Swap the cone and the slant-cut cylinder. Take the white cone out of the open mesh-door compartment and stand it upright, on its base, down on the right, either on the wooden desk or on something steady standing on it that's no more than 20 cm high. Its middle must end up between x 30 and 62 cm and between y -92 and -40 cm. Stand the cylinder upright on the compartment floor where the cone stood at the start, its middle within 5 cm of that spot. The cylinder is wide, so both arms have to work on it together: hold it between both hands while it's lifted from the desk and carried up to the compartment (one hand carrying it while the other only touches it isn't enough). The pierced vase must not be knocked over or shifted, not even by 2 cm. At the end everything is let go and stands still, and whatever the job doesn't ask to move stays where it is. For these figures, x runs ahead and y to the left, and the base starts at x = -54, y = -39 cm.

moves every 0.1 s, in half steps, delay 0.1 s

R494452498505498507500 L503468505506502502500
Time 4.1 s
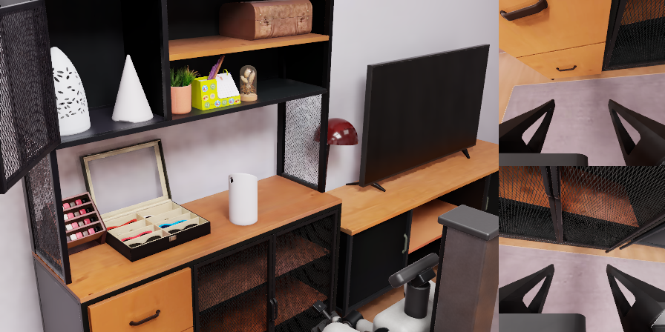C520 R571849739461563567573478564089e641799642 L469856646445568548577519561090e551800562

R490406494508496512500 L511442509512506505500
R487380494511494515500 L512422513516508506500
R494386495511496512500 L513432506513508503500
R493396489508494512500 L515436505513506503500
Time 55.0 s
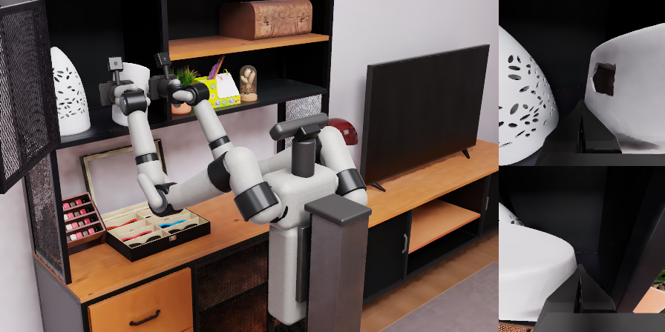C520 R417596721429500571571501571000e500651655 L394596704461502592592500539000e446653614

R484520500 L506522518
R486520499 L510520516
R493516496 L505514507498506499500
R498514499497494497500 L502510501498506499500
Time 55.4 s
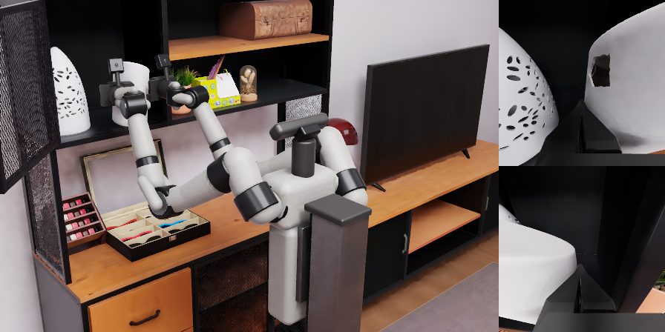C520 R417597722429498571571501571000e501653656 L393597705461499592592501539000e446655614

R504508501 L497506497
R509504505 L492502494
R514502509 L490498490
R517504511 L484498485
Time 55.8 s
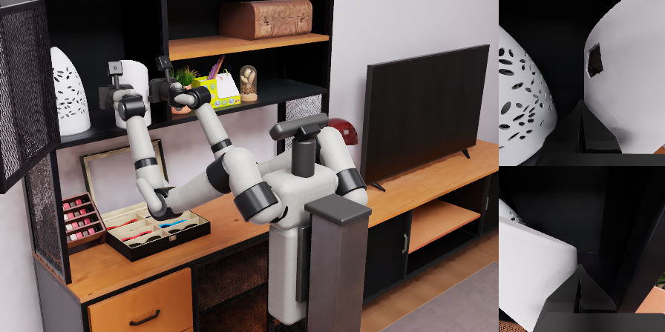C520 R417598722427499568568501573000e502654657 L393599706464501593593501536000e445656613

R514506511 L483496483
R510508513 L485498487
R507512514 L486498489
R507512514 L486498489
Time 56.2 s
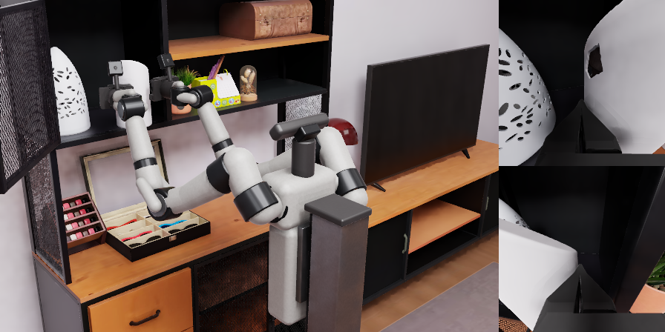C520 R418597721426498567567501574000e502654658 L394599706466501594594501534000e445656613

R507512514 L486498489
R507512514 L486498489
R505510512 L488498490
R505506509 L492500494
R503502505 L494500498
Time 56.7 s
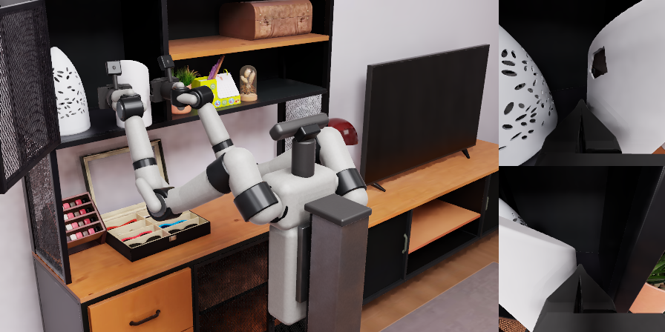C520 R419598722426499568568501574000e502655658 L393598705466500594594500534000e445656612

R505500504 L494500498
R503498503 L495500496
hold
hold
hold
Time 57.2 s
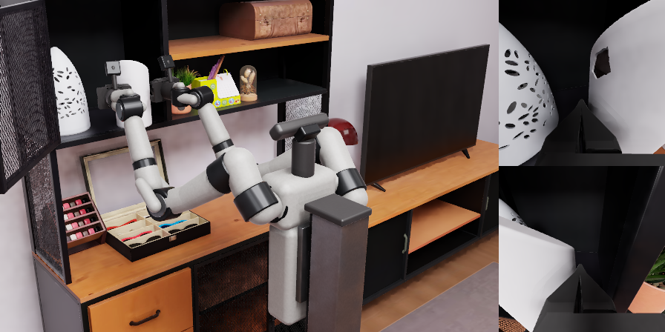C520 R419598722427499568568501573000e502656658 L392598704465500594594500535000e445656612

hold
R509514486 L507514485
R516528474 L513528469
R526544465 L523542457
R533550463 L525552453
R531546466 L527544458
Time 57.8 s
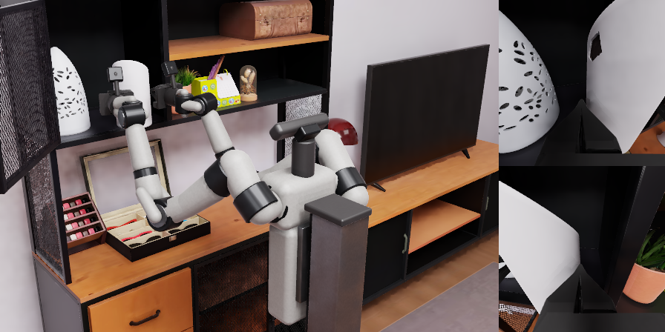C520 R423603716427499568568500574000e504663657 L396603698465499594594501535000e445663609

R523544462498506499500 L525542463498504499500
R522546454498512499500e504548454 L528544466498508499500
R516542451498510499500e500542446 L525542469498508499500
R493532461496502502500 L538536492498520499500
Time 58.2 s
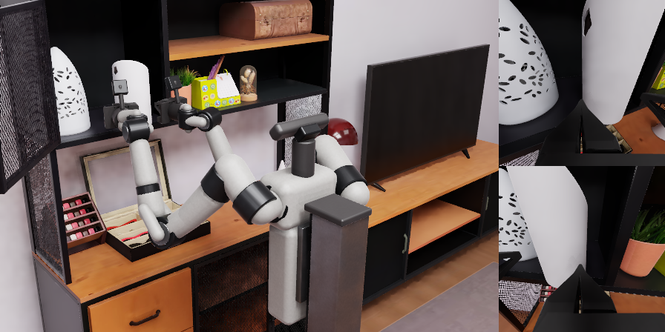C520 R427612706429499570570498571000e506673652 L400610690467499594594500533000e447673604

R472522459497496503500 L551528508500532500500
R471514466 L541518510500526500500
R478504498 L510506516500510500500
R486494530 L493498528
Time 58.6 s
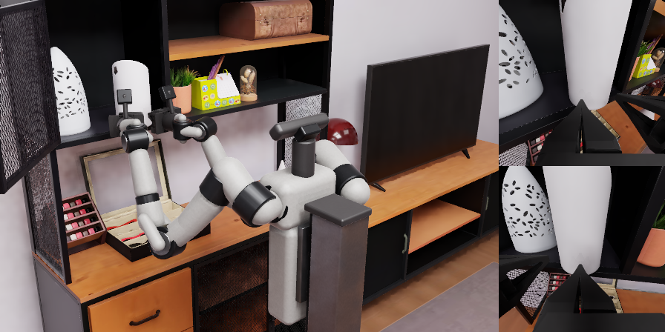C520 R422617698427499569569500573000e506676646 L407616691482501598598499518000e447677600

R484496544e488482498 L488498542
R482488537e489480501 L486496548
R484486541 L488494549
R484490544 L489494548
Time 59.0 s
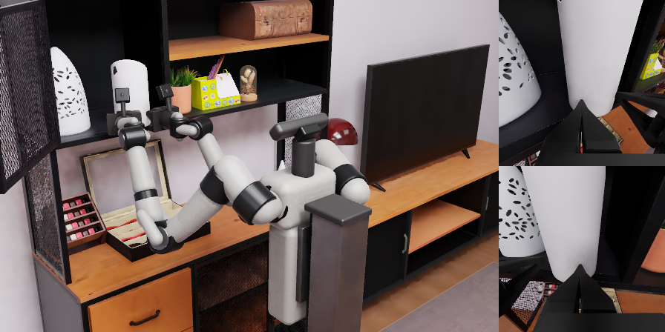C520 R420618707429500570570500571000e504674646 L404617698481501598598500519000e446674601

R484488538 L493494546
R486486530 L495496540
R489484522 L498496534
R492486509 L499496520
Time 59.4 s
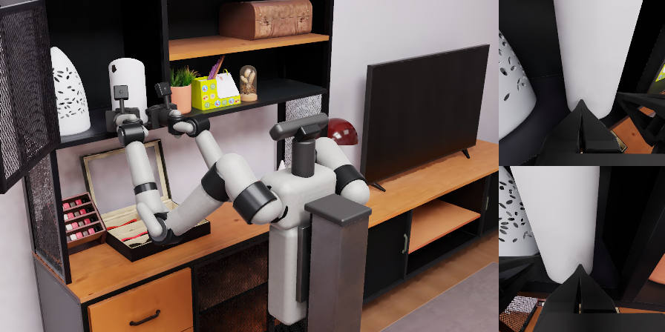C520 R417618715429500570570500571000e503671649 L401617706481501598598500519000e446670605

R494486508e502488517 L502496517
R492488509e502486520 L500496518
R494488513 L501496521
R496494515 L502496520
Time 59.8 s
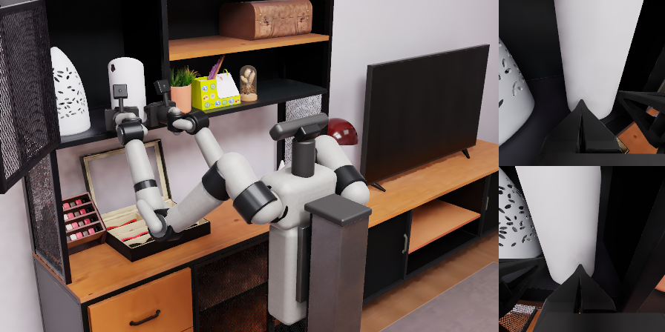C520 R416616717428499569569501572000e503669651 L400616709481501598598500519000e446668607

R494494513 L502496520
R494494513 L502498520
R494494508 L506498515
R496492502 L505498509
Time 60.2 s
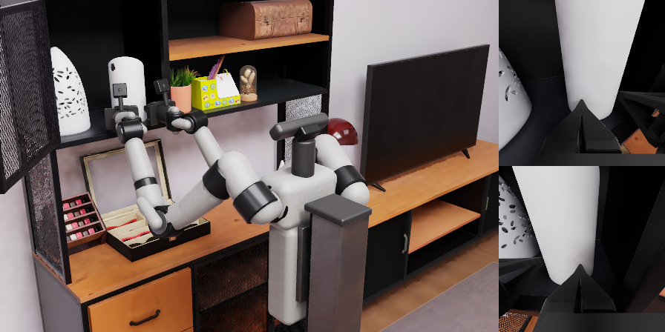C520 R415617721429500570570501571000e503668652 L399616711481501598598500519000e446667608

R497492497e504496511 L505498507
R497494497e504496511 L506498505
R500496500 L506498505
L505498504
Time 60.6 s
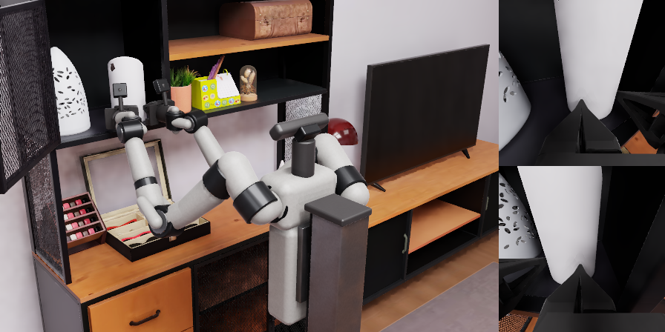C520 R415616720428499569569501572000e503667653 L399616712481501598598500519000e446666608

L505498504
hold
R500496500
hold
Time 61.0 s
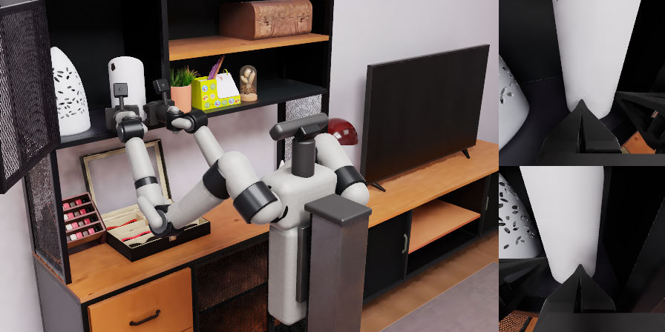C520 R415616720428499569569501572000e503667653 L400616712482501598598500518000e446666609

hold
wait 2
R519492480500500500540 L512492473500500500540
R539484459500500500540 L525484448500500500540
R542480452499498502540 L530476439502500501540
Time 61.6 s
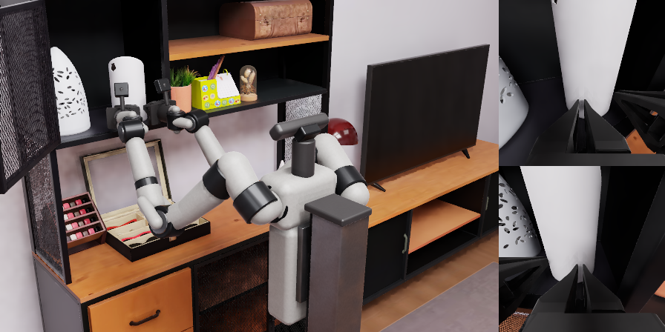C520 R417615718428499570570500572018e504668653 L402615710483500599599500517019e446667608

R542490459497500500525 L521484437500498500525
R543496460498500499512 L518494437498498499511
R540492461498500499505 L520490441
R526496478 L512494463
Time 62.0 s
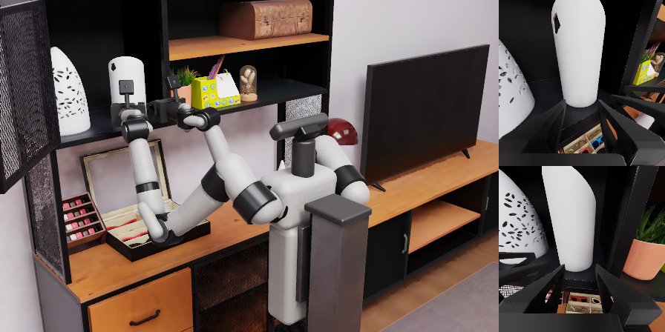C520 R426611709428499569569500572052e505672652 L408611699484499599599500516053e446671605

R521498481 L510496469
R521500478e497508479 L508496468
R521494478e496506476 L510492466
R514498483 L509494474
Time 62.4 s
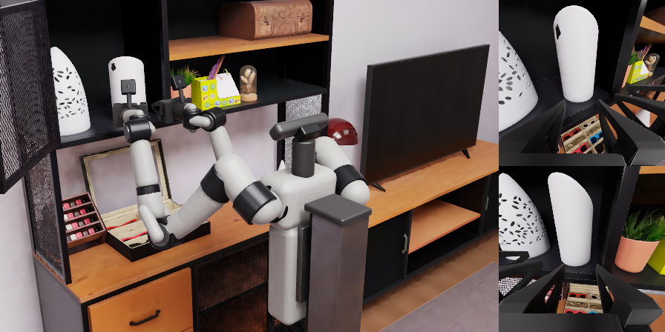C520 R430610705429499570570499571052e506674650 L411609693484499599599500516053e446673603

R513494485 L505498478
R511494486 L505498481
R512494489 L504498483
R512496489 L505498481
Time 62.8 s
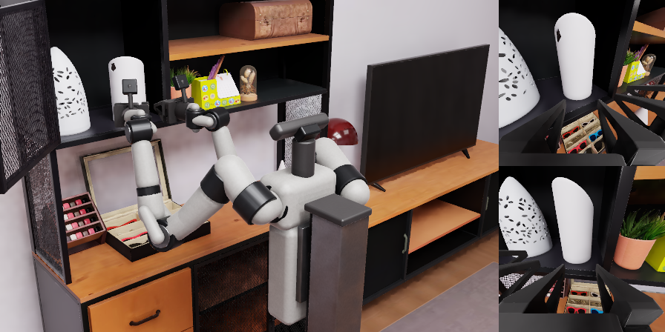C520 R432610702428499570570500572052e505674648 L412608689484500599599500516053e446673603

R513496487 L505498481
R512496492e496500483 L504498485e492498481
R508498496e496500483 L499500492e491496482
L495504493
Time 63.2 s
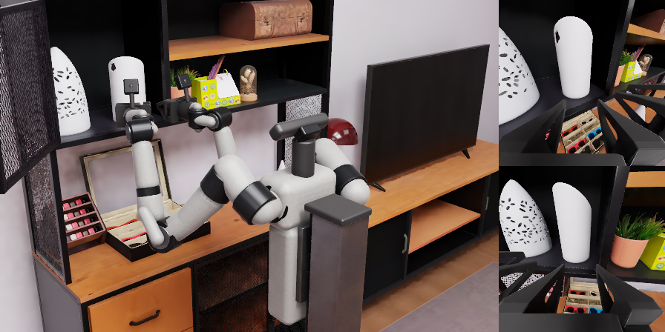C520 R435609701429499571571500571052e505674647 L414608687485500599599500515053e446673602

L495502496
L495502496
L494500495
L495502496
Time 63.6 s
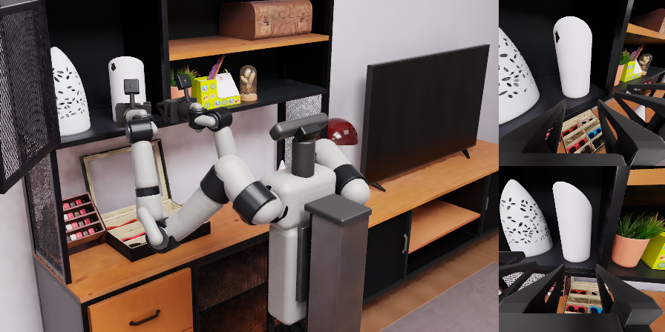C520 R434609701429500570570500571052e505674646 L414608687485500599599500515053e445673601

L497500497
hold
hold
hold
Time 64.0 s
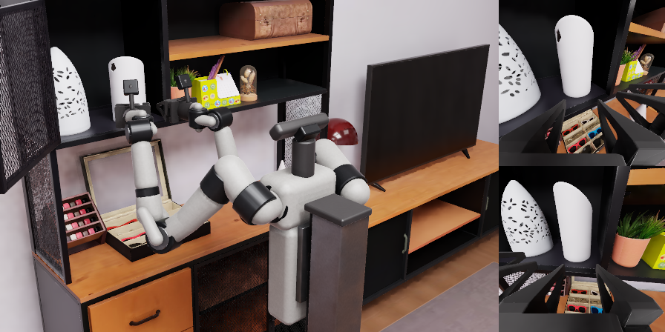C520 R435609700428500570570501572052e505674646 L413608687484500599599500516053e445673600

hold
hold
hold
hold
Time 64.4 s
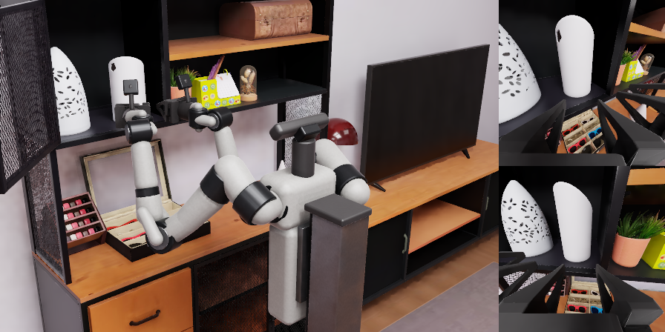C520 R435609700428500570570501572052e505674646 L413608687484500599599500516053e445673600

hold
hold
hold
hold
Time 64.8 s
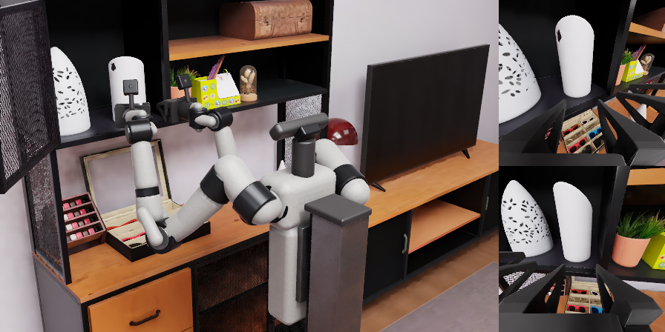C520 R435609700428500570570501572052e505674646 L413608687484500599599500516053e445673600

hold
hold
hold
hold
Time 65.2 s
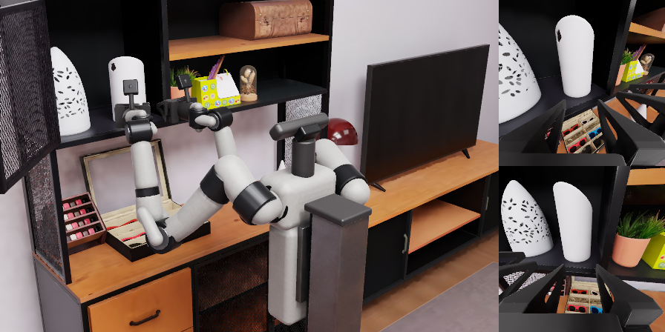C520 R435609700428500570570501572052e505674646 L413608687484500599599500516053e445673600

done
